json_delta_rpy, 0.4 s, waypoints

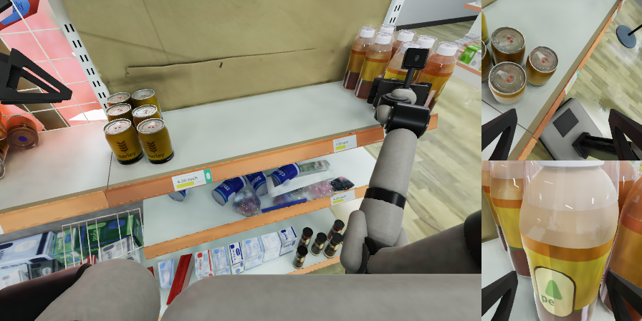R 660 -352 92, 91 -35 -20, -35 -94 4, 79. L 404 359 227, 37 -68 -64, -58 -70 41, 83. Base. Camera 61 59 422, 70 1 -71, 0 -100 -2

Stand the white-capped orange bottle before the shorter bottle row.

{"right": {"position": {"x": -17.4, "y": 7.2, "z": 6.0}, "rotation": {"roll": 0.2, "pitch": 0.4, "yaw": 0.0}, "grip": 0.89}, "left": {"rotation": {"roll": -0.1, "pitch": -0.1, "yaw": 0.0}, "grip": 0.93}}
